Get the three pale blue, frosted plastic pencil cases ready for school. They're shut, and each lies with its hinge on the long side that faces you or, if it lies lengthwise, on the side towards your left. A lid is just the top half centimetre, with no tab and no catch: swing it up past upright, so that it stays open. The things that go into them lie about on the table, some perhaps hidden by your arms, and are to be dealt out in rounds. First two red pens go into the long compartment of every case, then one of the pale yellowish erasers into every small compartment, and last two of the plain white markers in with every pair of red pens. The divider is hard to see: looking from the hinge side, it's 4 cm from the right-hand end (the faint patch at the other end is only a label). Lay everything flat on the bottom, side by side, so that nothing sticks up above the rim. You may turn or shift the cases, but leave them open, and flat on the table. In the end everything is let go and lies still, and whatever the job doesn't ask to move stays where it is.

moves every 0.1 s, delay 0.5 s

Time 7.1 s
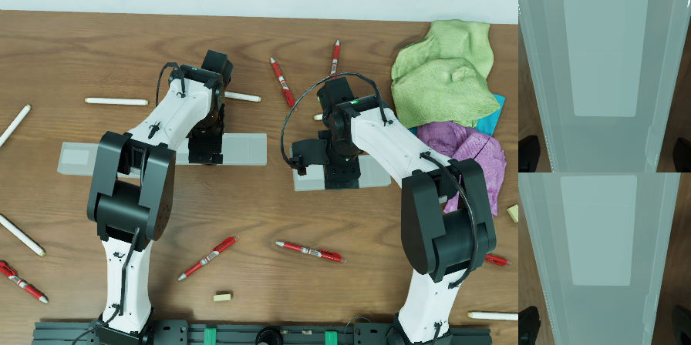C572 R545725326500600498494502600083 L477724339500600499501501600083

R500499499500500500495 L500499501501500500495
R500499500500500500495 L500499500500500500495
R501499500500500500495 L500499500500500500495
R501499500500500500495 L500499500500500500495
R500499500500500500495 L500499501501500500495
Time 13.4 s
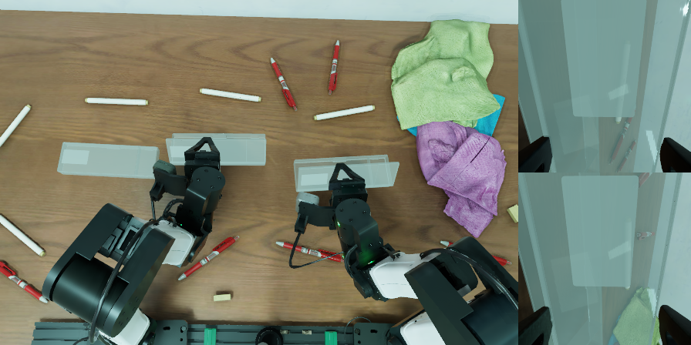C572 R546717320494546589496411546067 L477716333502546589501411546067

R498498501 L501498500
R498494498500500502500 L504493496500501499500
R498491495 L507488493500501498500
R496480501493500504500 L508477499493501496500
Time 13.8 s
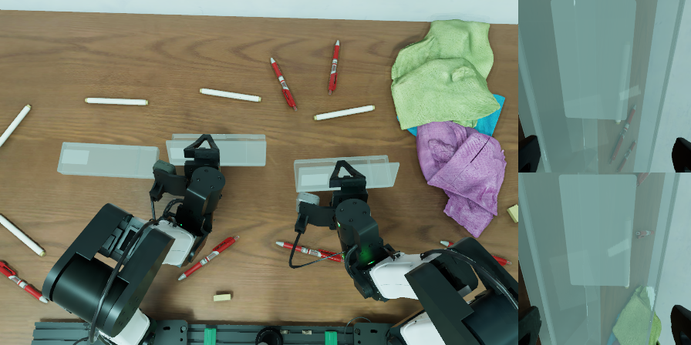C572 R546717320495546589496411546082 L476716333501545589501411545082

R496472508485501505500 L507469507486500494500
R490467519479501507500 L509468518479499492500
R485467528476502509500 L512471525475499490500
R486479524472500507500 L512481523472500490500
R486487522470498506500 L513487522471500490500
R487493519470498506500 L514495519470502491500
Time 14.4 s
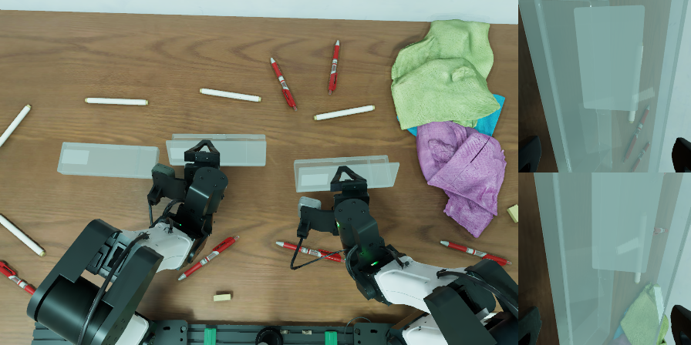C572 R548718315499561580490421560082 L475716328498560580506420560082

R486496518471499507500 L514498518471502492500
R487502513474499506500 L513504513475502492500
R487508510477499506500 L512508510478502492500
R489512505483499506500 L510512504483501493500
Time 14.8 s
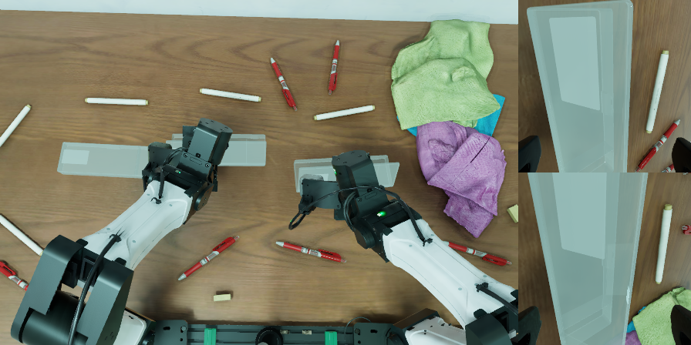C572 R548711320503584554492446584082 L475709333496584554504446584082

R491513504488499506500 L509514503488501494500
R493512499492499504500 L505513500492500496500
R493511497494499503500 L502511498495498497500
R494507498496500502500 L501507500497498498500
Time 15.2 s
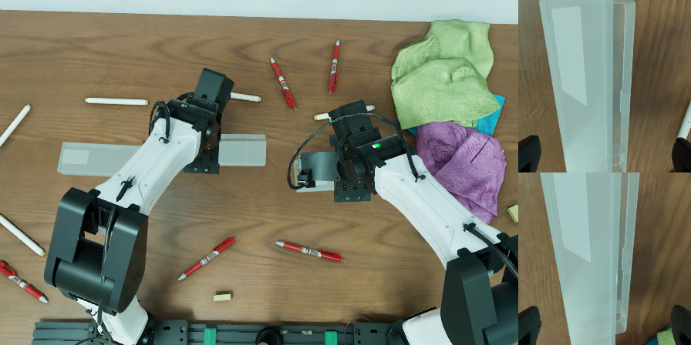C572 R547712322503597523494477597082 L476710335497597524503476597082

R494505498497500503500 L501505501498498498500
R495505499497500503500 L501505501498498498500
R496505499497500503500 L501505501498498498500
R496505498497500502500 L501505500498498498500
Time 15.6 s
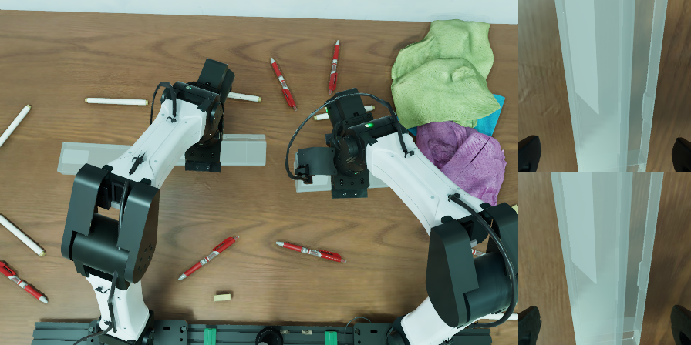C572 R547716322502599515494486599082 L477714334499599514503486599082

R496505498497500502500 L501505500498498498500
R496505498497500503500 L501504500498498498500
R496505498497500503500 L501504500498498498500
R496505498496500502500 L501504501498498498500
R496505497496500502500 L501504501498498498500
R496505499497500503500 L502504501498498498500
R496505500497500503500 L502503501499498498500
R496505499497500503500 L502503501499498498500
R495505498497500503500 L502502501499498498500
R495505498497500503500 L502503500498498498500
R496505498497500502500 L502502501498498498500
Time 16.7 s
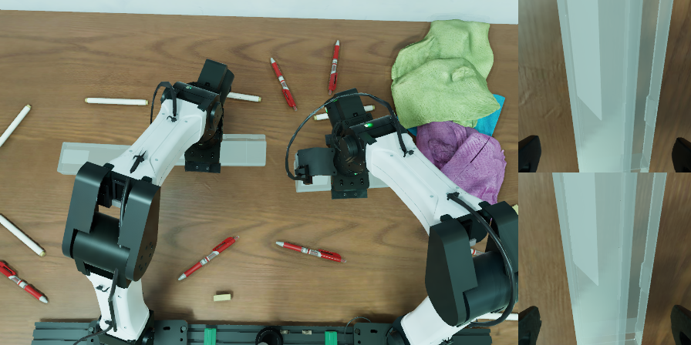C572 R547716322502599514494486599082 L477715334498599513503487599082

R496505498496500502500 L502502501499498498500
R496505498497500502500 L502502501499498498500
R496505499497500503500 L502502502499498498500
R496505499497500503500 L502502501499498498500
R496505498497500502500 L502502502499498498500
R495505498497500502500 L502502501499498498500
R496505498497500502500 L502502501499498498500
R496505498497500502500 L502502501499498498500
R496505498497500502500 L502502501499498498500
R496505498497500502460 L502502501499498498460
R496505498497500502460 L502502501499499498460
R496504499497500503460 L501501502499499498460
R496503500498500502468 L501500502500499499468
R497500501499500502481 L501499503500499499480
R499501502500500501493 L501499502501500500493
R499501503 L501500503
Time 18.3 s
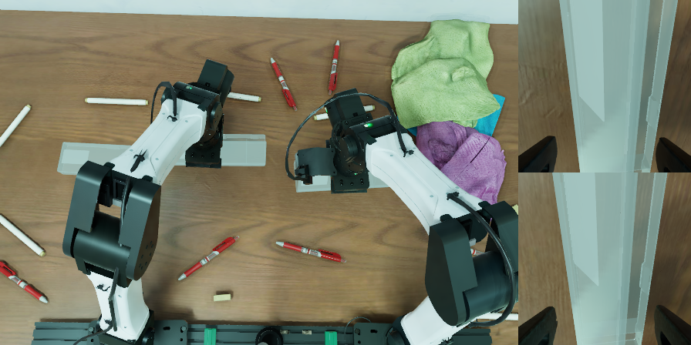C572 R546716322502599514494486599043 L477716334499599512502488599044

R499501503 L500500503
R499501503 L500500502
R499501503 L500500503
R499501503 L500500502
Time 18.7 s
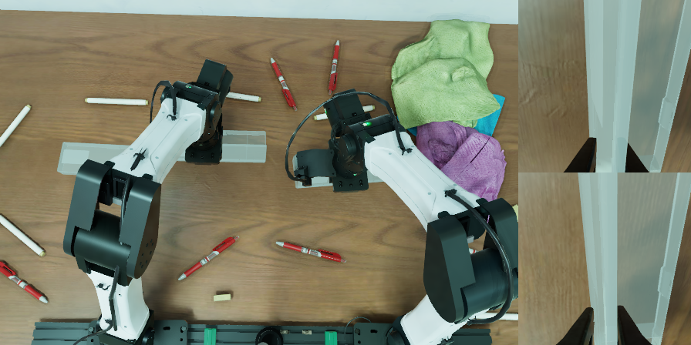C572 R546717321500599511493489599012 L477716333500599510502490599013

R499494502502500501500 L503492501502501499500
R499488500503500502500 L506483499504501499500
R499485497503500502500 L506481495504501499500
R499483493503500502500 L505478493504501498500
R500481490505501502500 L504478490506501499500
R501482487506501501500 L504482486506501499500
R502488484508502501500 L503488484508500500500
R503491485511502500500 L501491486512500501500
R504494486515503500500 L500493485515499501500
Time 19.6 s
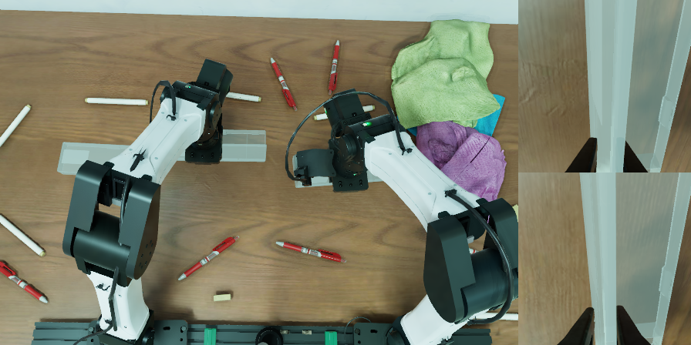C572 R546716321500599512494488599012 L477714334500599512501488599012

R505495486517503500500 L498494485517499502500
R506496486520503500500 L498495485520499502500
R507497486522504500500 L497497486523499503500
R507493487520504499500 L496494485520499503500
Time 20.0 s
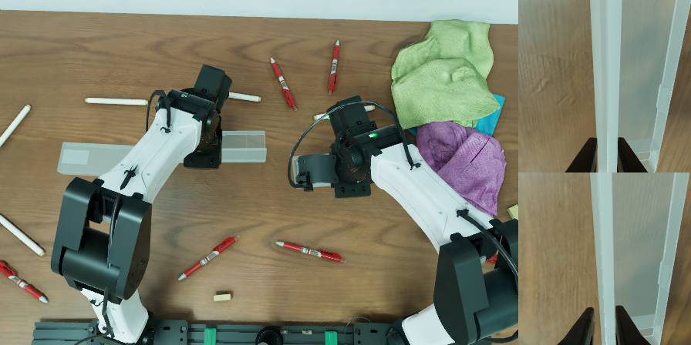C572 R545713317497598518493482598012 L478712330502598519501481598012

R509491487516504498500 L494490485515498504500
R507479491511504499500 L495478489511498503500
R505470493508504500500 L498469492509498502500
R502465490503503501500 L501465489504500500500
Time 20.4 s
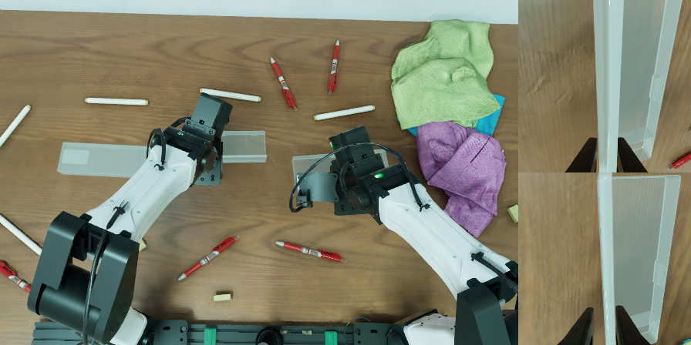C572 R544714314494592539494460592012 L479712327505592540500460592012

R499462490500502503500 L503464486500501499500
R505466501502509504500 L496475497498501500500
R512474509505515504500 L490485508498501502500
R525488509502528506500 L470494513494501504500
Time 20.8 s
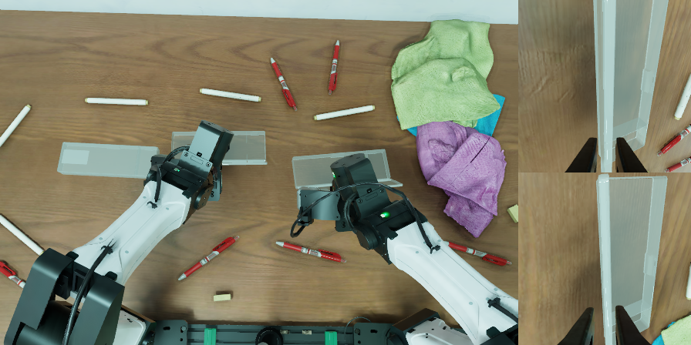C572 R545710309495587549494451587012 L478708322503587550500450587012

R536496507498538509500 L452498516490501507500
R545494508499551513500 L437496520486503506500
R550492507500559515500 L431494523485505505500
R552490504502564516500 L426494525484508502500
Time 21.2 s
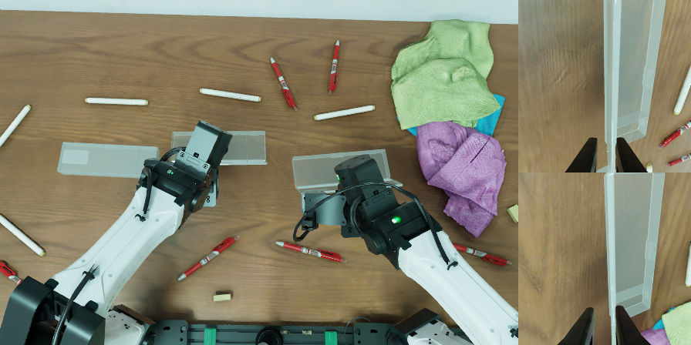C572 R546704306496589546496454588012 L476703318501589545500455589012

R552490503504567516500 L425494525484510500500
R552491499506568515500 L428496524486513497500
R552491497506569514500 L432497524488514495500
R552491493507570513500 L448505520492514494500
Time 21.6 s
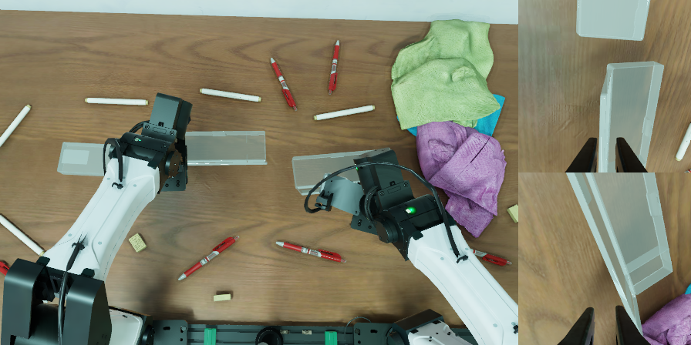C572 R559705306507591540539461583012 L454703324492596527495472596012

R551490492509570512500 L462512518495514494500
R550490488509570510500 L483524508497512495500
R550491486509570509500 L496533502498509496500
R548491484510571507500 L502527499499507498500
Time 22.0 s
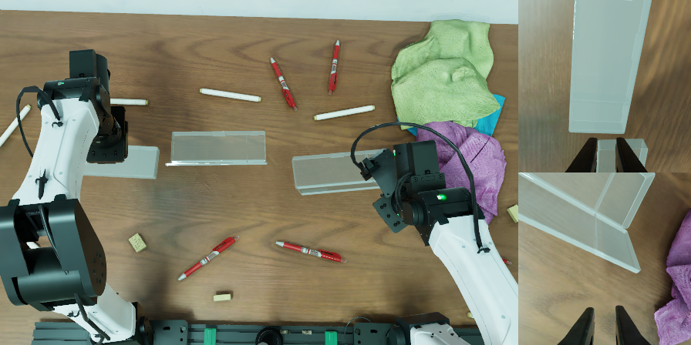C572 R576705304517593531587471539012 L427703330495600506495494600012

R547491481510571506500 L504521494497505498500
R545491478511571504500 L503513495498503498500
R545491477510571502500 L502509497
R541492475509568501500 L501508496498502500500
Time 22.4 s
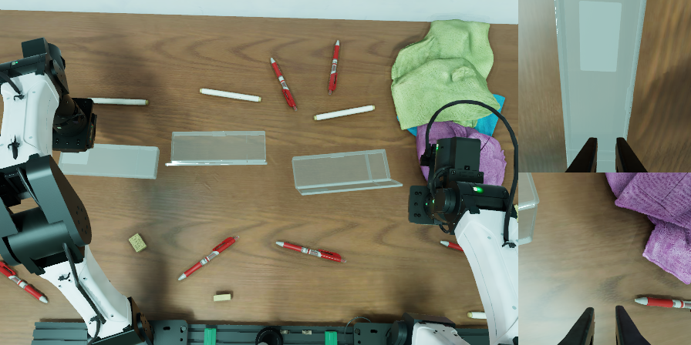C572 R591705299524595519594482471012 L417710335500600502503498600012

R539493475509565500500 L499508495498501501500
R530505477507553498500 L499508495
R521516479504543498500 L500507495
R511527484501527498500 L500506495
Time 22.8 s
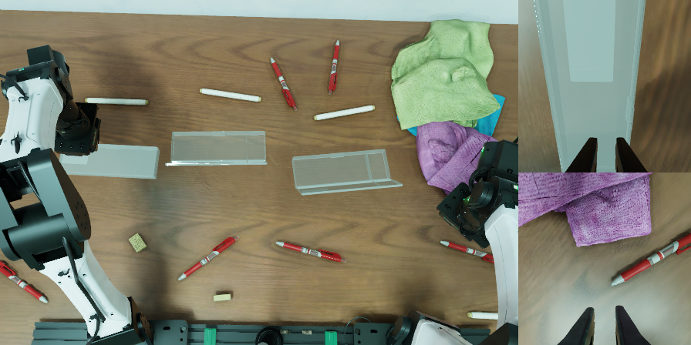C572 R604705291525597506553492415012 L418714334501600501505499600012

R505534485499517498500 L500506496
R503525488497510498500 L500506496
R503515488497507498500 L500504497
R504507491498505497500 L499504497
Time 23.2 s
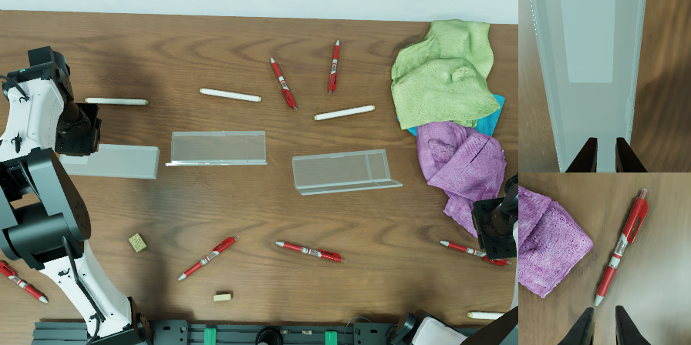C572 R613707285524597499499499400012 L418715334501600501505499600012

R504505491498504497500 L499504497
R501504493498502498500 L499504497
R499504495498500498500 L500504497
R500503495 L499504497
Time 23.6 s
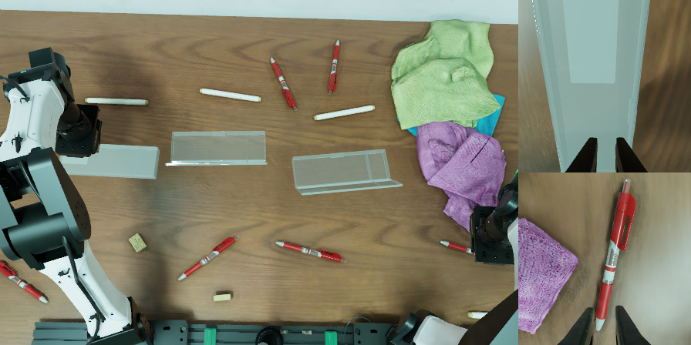C572 R613716283523597496488499401012 L418715334501600500505499600012

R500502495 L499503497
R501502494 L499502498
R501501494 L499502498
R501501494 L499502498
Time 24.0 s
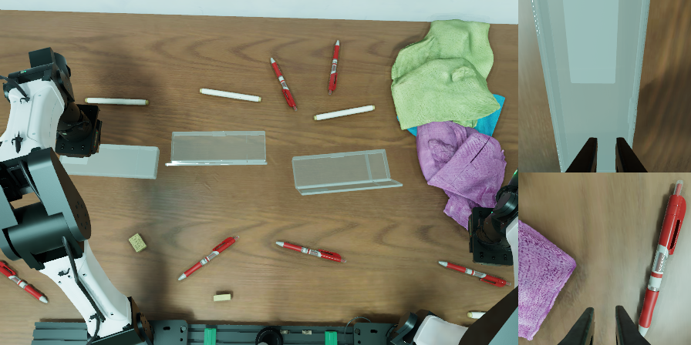C572 R613717283523597496487500401012 L418715334501600500505499600012

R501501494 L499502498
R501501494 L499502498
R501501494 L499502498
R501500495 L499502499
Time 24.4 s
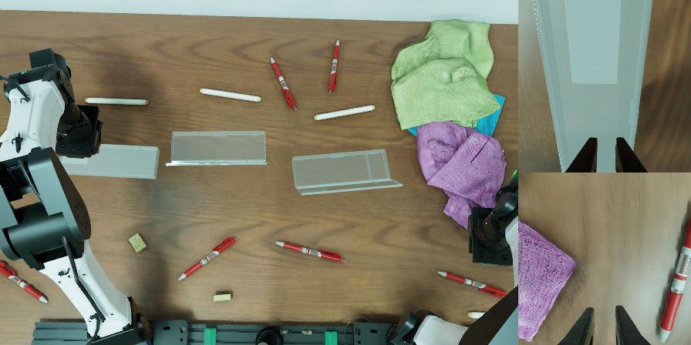C572 R614718283523597497487500401012 L418716334501600500505500600012

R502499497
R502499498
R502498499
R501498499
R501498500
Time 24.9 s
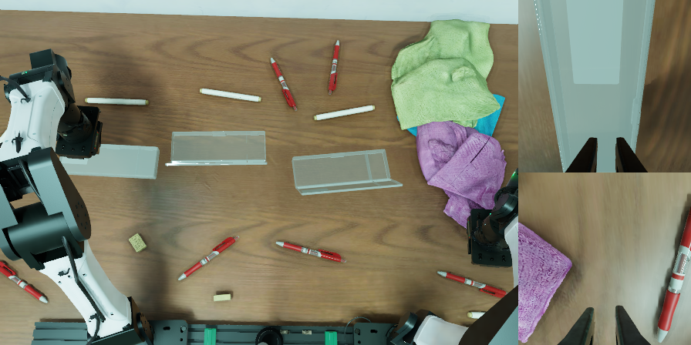C572 R613718282523597495487498401012 L418716333501600500505500600012

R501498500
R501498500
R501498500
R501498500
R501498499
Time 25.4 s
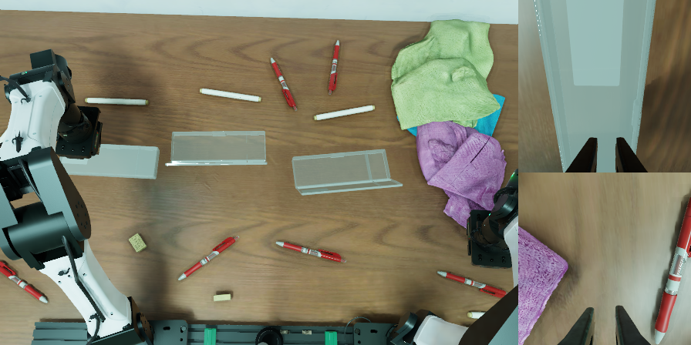C572 R613718282523597495487498401012 L418716333501600499506501600012

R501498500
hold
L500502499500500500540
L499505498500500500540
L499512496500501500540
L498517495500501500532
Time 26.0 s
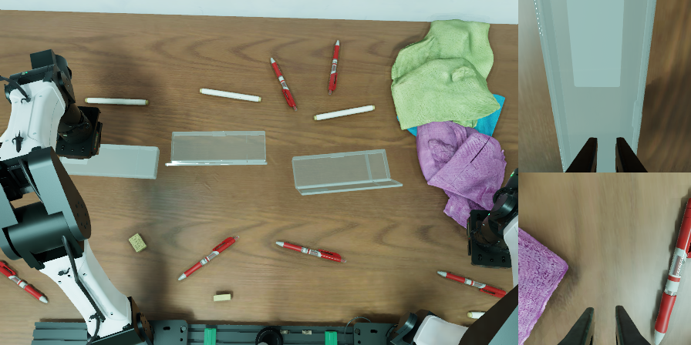C572 R613718282524597494486498401012 L417716333501600499506501600012

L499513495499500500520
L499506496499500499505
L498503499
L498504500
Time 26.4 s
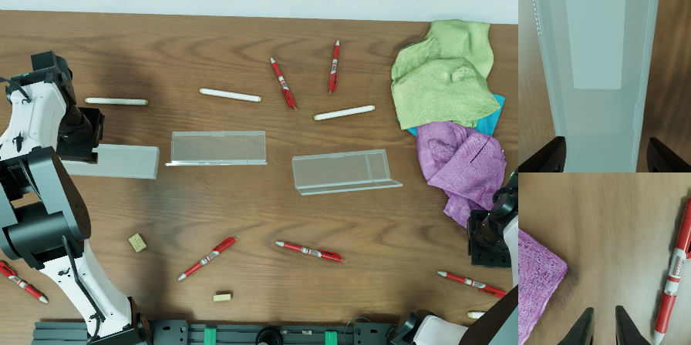C572 R614718282524597494486498401012 L417718333500600500506500600062

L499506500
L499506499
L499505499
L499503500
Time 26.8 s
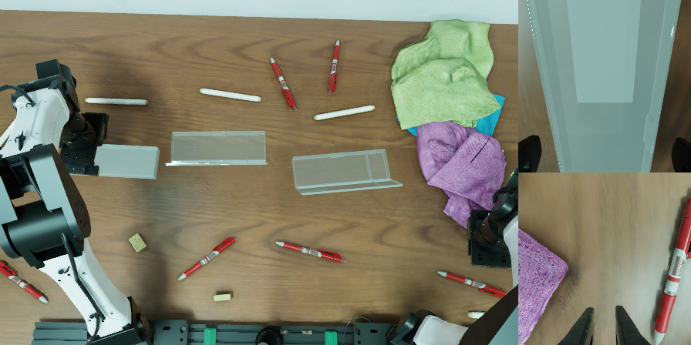C572 R614718282524597494486498401012 L417722332501600499507501600082

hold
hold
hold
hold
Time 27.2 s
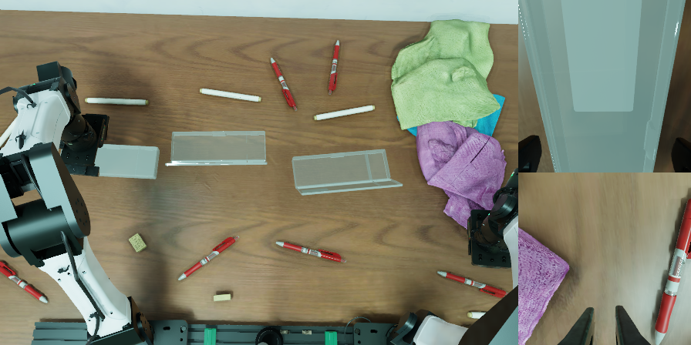C572 R614718282525597495486498401012 L417723332501600499507501600082

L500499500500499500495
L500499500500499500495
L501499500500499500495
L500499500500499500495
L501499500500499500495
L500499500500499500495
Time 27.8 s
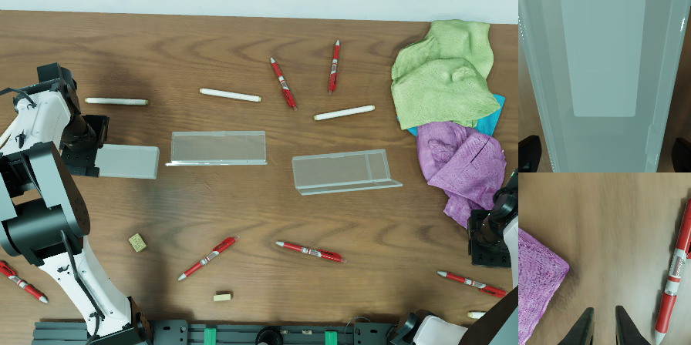C572 R614718282525597495486498401012 L417724332501600499507501600080

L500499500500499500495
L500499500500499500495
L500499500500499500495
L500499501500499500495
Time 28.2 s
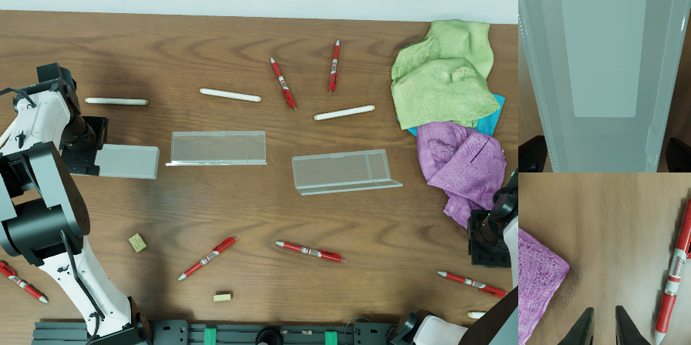C572 R614718282525597495486498401012 L417724332501600499507501600073

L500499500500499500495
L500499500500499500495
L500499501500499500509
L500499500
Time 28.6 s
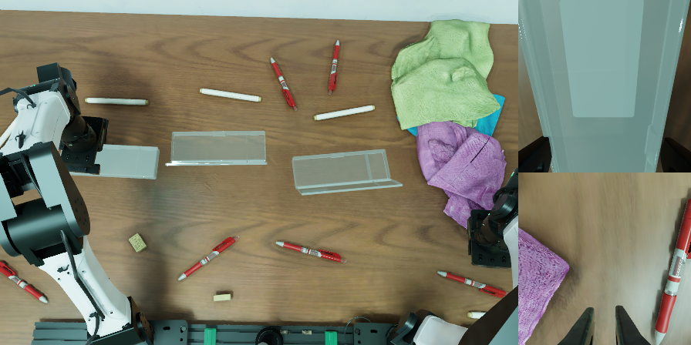C572 R614718282525597495486498401012 L417724332501600499507501600068

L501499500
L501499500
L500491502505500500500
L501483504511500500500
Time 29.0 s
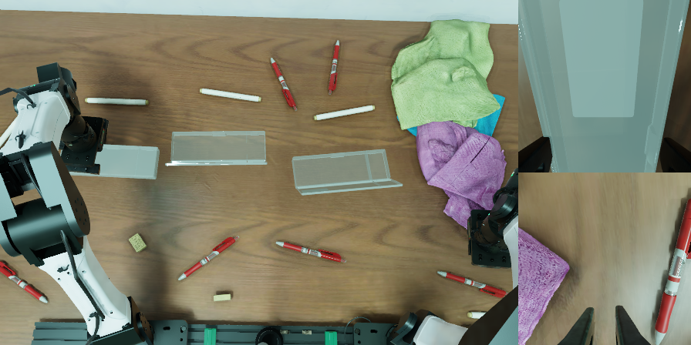C572 R614718282525597495486498401012 L417724332501600499507501600067

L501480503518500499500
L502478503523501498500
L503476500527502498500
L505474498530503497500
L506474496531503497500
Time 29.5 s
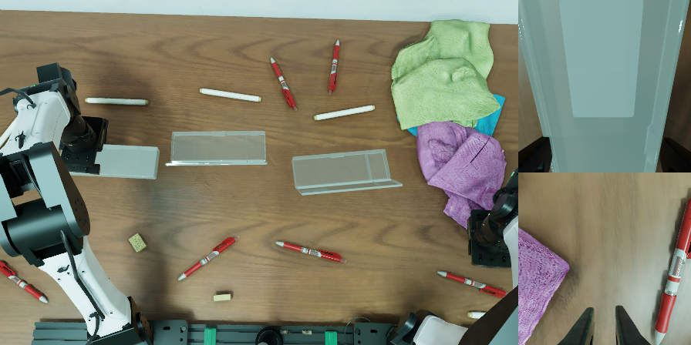C572 R614718282525597495486498401012 L417724332500600500507499600067

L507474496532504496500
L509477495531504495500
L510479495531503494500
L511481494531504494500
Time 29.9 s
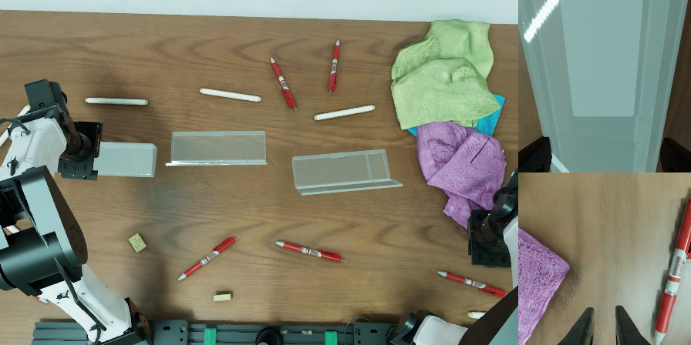C572 R614718282525597495486498401012 L415721332499596529506471596067

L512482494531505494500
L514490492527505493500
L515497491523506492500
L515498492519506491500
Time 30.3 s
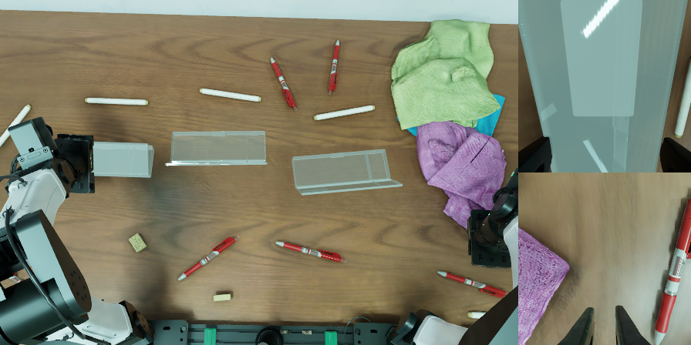C572 R614718282525597495486498401012 L414718330499583556505444583067

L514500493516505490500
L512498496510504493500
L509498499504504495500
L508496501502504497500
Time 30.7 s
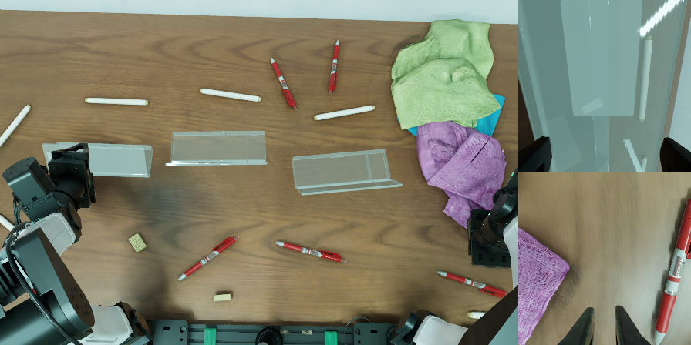C572 R614718282525597495486498401012 L414715327499556583506417556067

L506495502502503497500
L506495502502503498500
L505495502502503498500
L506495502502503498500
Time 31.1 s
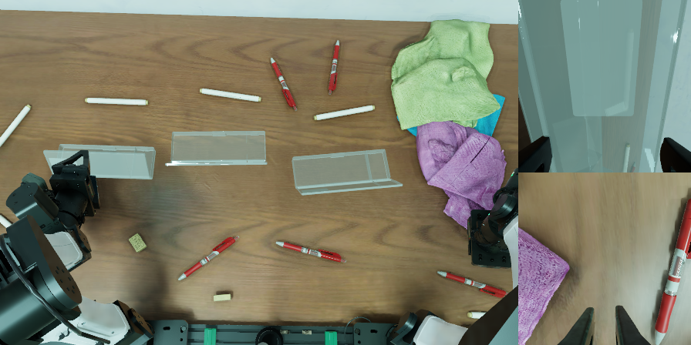C572 R614718282525597495486498401012 L415717325503546589502411546067

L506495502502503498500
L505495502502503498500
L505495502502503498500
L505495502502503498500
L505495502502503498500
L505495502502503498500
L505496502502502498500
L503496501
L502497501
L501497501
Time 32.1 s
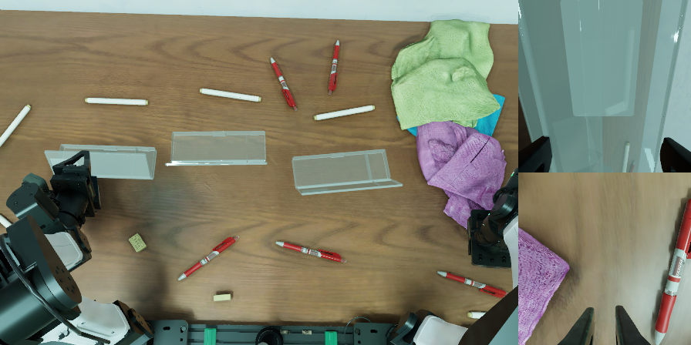C572 R614718282525597495486498401012 L415716325504546589502411546067

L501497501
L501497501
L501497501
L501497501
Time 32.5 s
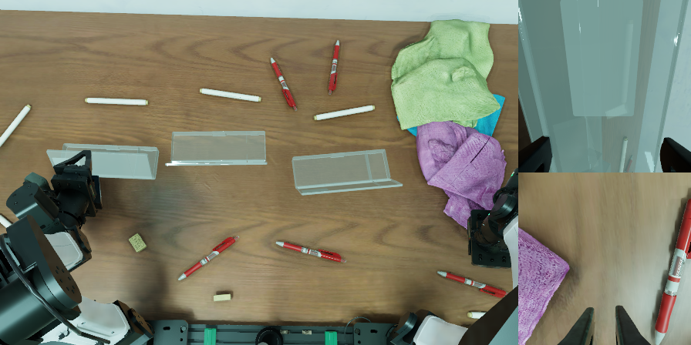C572 R614718282525597495486498401012 L416716325506545589501411545067

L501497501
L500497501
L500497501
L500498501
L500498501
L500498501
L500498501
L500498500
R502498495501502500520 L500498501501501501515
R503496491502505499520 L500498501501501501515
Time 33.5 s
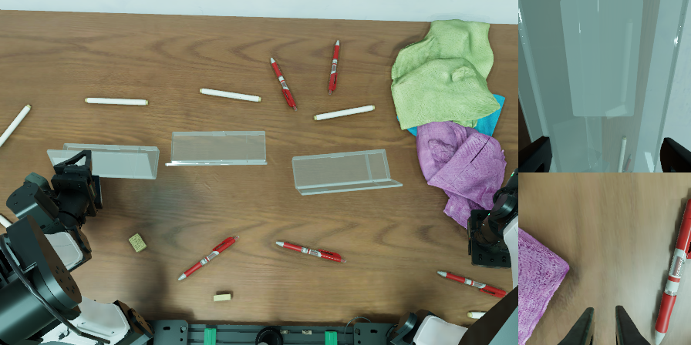C572 R614718282525597495486498401012 L417716325506545589501411545067

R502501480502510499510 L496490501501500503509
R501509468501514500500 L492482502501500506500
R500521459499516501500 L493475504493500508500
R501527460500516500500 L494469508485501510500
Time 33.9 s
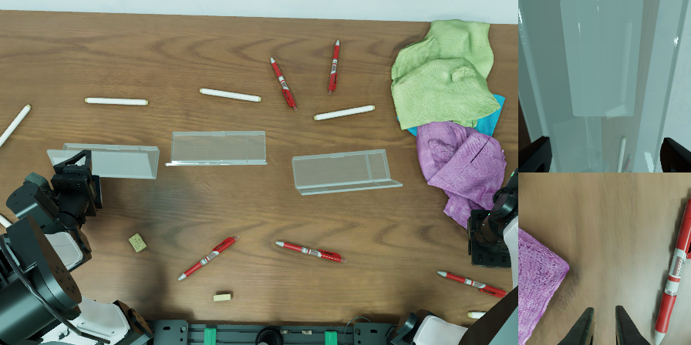C572 R614718282525597495486498401022 L417716325506545589501411545074

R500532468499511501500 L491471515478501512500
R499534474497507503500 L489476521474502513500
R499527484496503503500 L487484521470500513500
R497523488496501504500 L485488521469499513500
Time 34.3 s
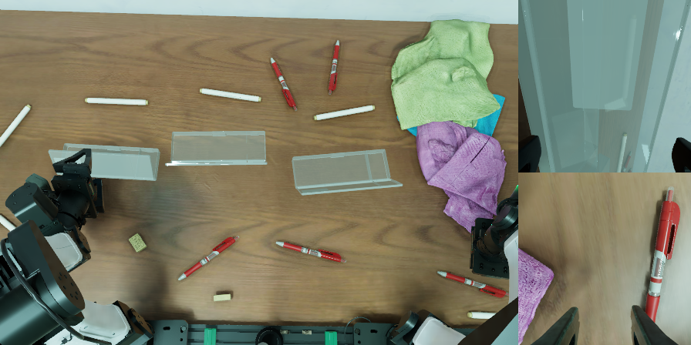C572 R614719274525597494475501403031 L418716323509551585497414552082

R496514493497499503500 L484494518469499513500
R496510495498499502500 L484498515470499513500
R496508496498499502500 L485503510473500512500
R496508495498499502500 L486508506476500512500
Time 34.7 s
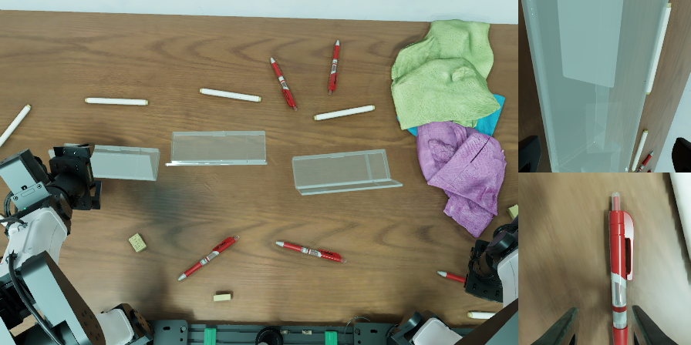C572 R615727267525596492465501406031 L420710325512577563500437578082

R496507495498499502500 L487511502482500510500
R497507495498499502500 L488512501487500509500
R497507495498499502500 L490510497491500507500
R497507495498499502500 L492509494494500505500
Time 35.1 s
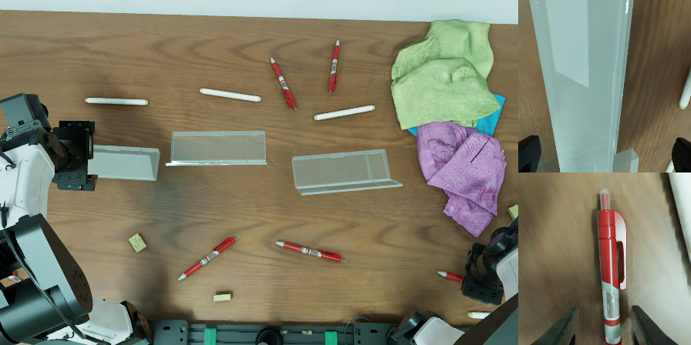C572 R615729267525597491464501407031 L420710328509593534503465594082

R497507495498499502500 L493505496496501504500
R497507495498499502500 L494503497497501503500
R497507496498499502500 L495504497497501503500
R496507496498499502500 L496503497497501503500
